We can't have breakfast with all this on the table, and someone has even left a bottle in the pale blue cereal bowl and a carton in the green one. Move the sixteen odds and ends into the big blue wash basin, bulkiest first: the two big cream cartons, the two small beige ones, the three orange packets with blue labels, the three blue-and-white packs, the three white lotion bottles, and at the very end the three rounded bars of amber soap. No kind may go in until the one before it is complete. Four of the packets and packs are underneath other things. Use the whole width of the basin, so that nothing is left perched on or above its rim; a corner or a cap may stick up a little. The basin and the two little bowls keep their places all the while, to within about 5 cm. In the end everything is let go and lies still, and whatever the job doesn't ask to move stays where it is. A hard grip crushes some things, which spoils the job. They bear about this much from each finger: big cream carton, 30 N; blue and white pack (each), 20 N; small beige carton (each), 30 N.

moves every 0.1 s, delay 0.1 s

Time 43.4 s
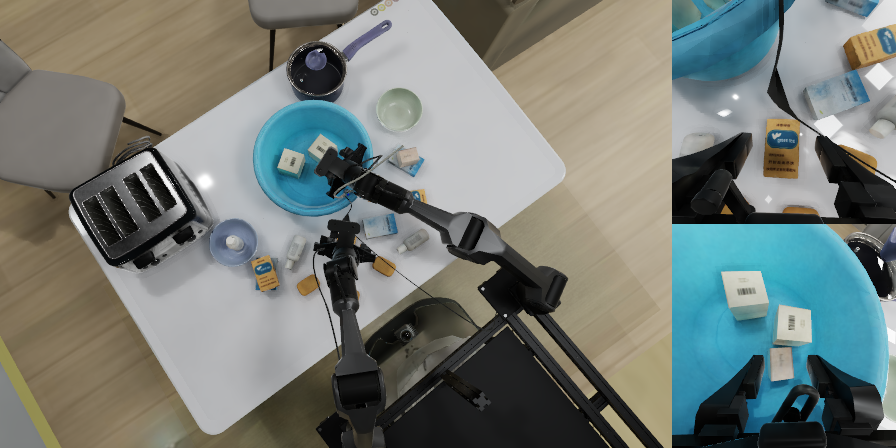C580 R498793341465582545552477582054 L504801288508592539598500481074

R532456499495485501507
R543463506493481500500
R546477511492480500500
R544487511493480501500
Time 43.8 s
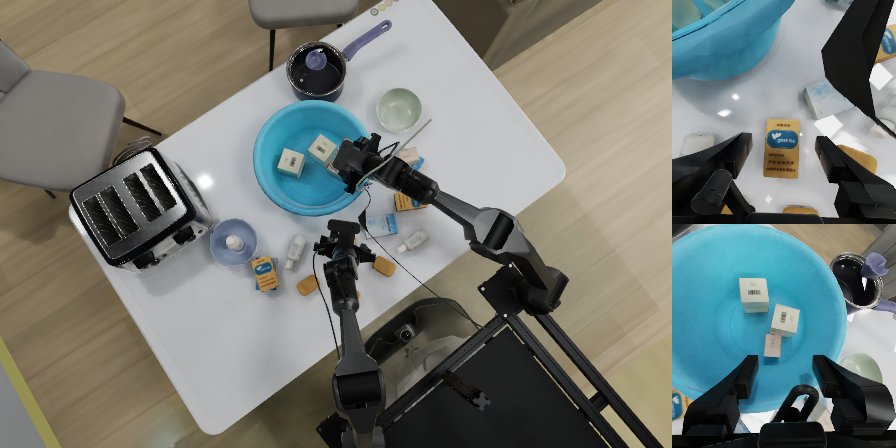C580 R508779341460585535539482590064 L504801288508592539598500481074

R532495506494483502500
R529504504494484502500
R529511504493483503500
R528514504493484503500
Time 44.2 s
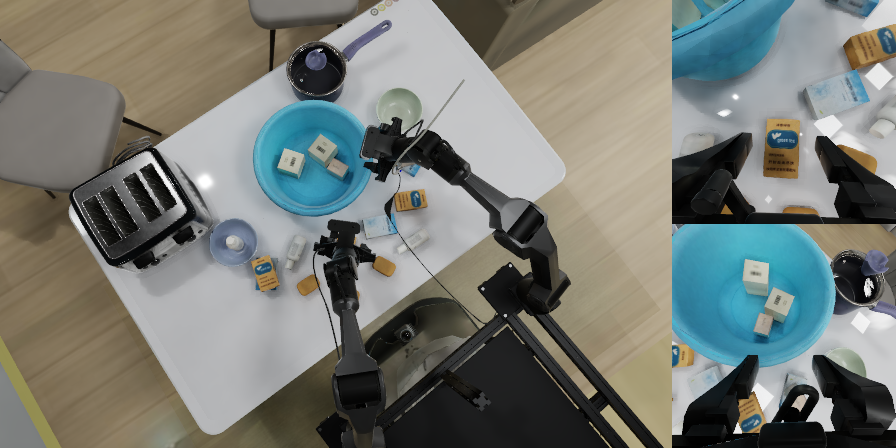C580 R522776345455587522521487597064 L504802288508592539598500481074

R530517505494484503500
R531519503493484503500
R529520501493485503500
R530521500492485504500
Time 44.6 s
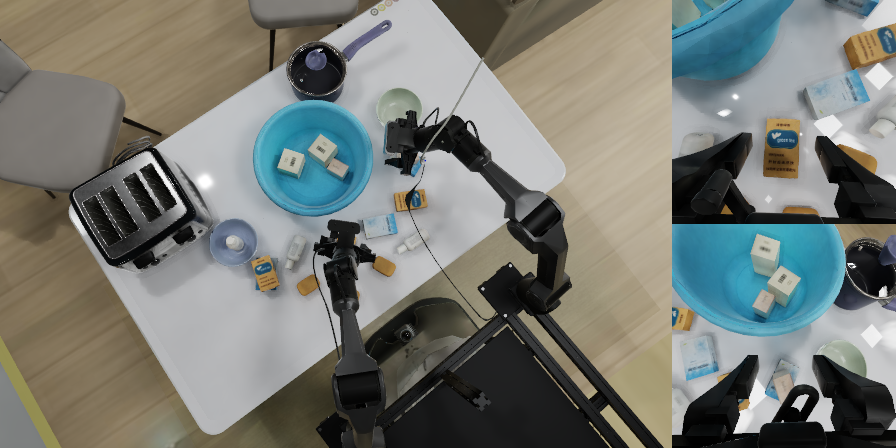C580 R533780349453587511504490599064 L504802288508592539598500481074

R529521498491485504500
R526520496491486504500
R519517493491488504500
R514516491490490504500
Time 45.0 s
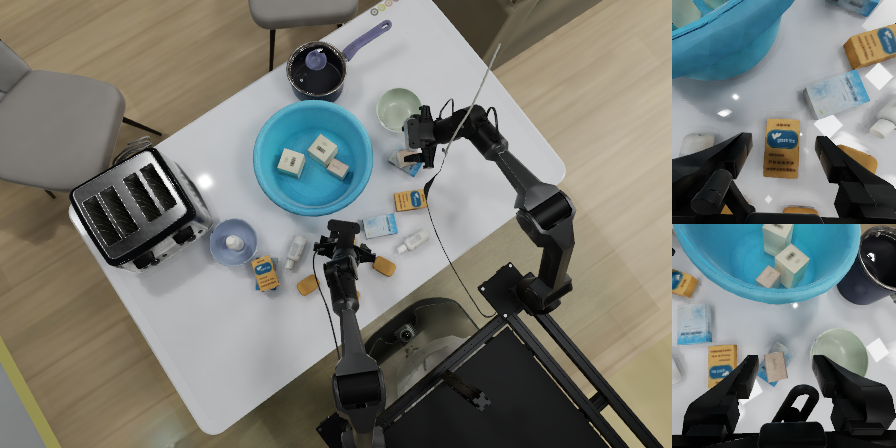C580 R544784353451587503489491599064 L504802288508592539598500481074

R510516490489492504500
R508517489489493504500
R506517489489494504500
R504516488489495504500
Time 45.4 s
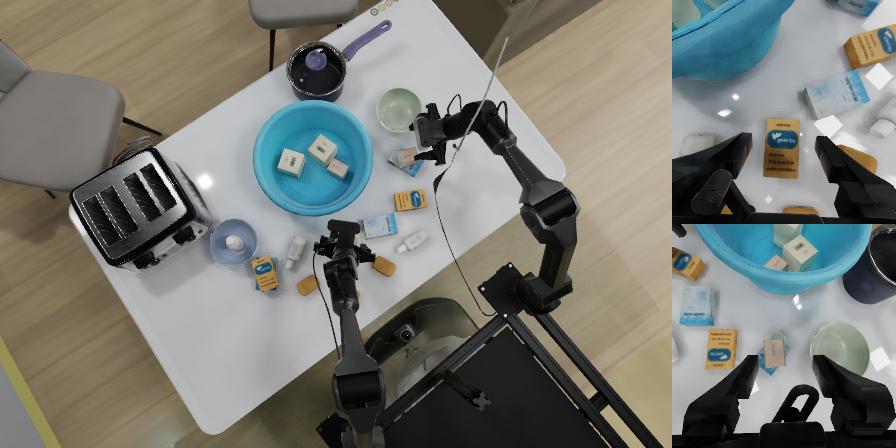C580 R550786354451587498481492598064 L504802288508592539598500481074

R502516488489496504500
R502516487488496504500
R502516487488496504500
R501515487488496504500
